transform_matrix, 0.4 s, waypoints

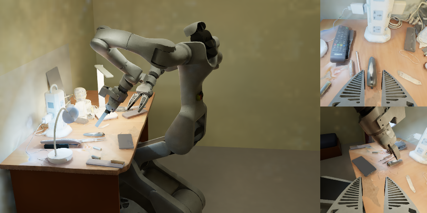R 114 -53 126, 3 82 -57, 100 -4 0, 64. L 234 127 82, 53 22 -82, 39 -92 0, 48. Base. Camera -890 1518 818, 44 -83 -34, -88 -47 0
right matrix: 0.026 0.999 0.032 0.114 0.573 -0.041 0.819 -0.053 0.819 -0.003 -0.573 0.126; gripper: 0.064
left matrix: 0.752 0.387 0.534 0.234 0.317 -0.922 0.222 0.127 0.578 0.002 -0.816 0.082; gripper: 0.048
base: 0.000 0.000 0.000

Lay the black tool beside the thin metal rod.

right matrix: 0.026 0.999 0.032 0.114 0.573 -0.041 0.818 -0.053 0.819 -0.003 -0.574 0.126; gripper: 0.066
left matrix: 0.749 0.390 0.535 0.227 0.320 -0.921 0.222 0.124 0.579 0.005 -0.815 0.099; gripper: 0.049
